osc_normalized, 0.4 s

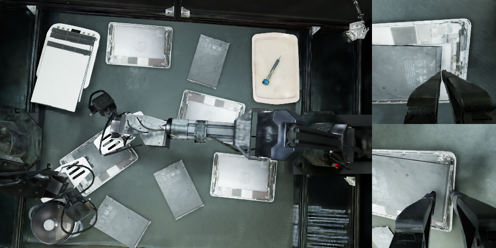R 15 142 23, -10 27 -96, 57 -77 -28, 18. L -85 261 27, -3 -6 -100, -57 82 -3, 0. Camera 6 -12 840, 7 -6 -100, 0 -100 6

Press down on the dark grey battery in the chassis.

[-0.048, -0.023, 0.100, 0.038, -0.073, 0.257, 0.35, -0.014, 0.057, -0.007, 0.014, -0.004, 0.038, 1.00]
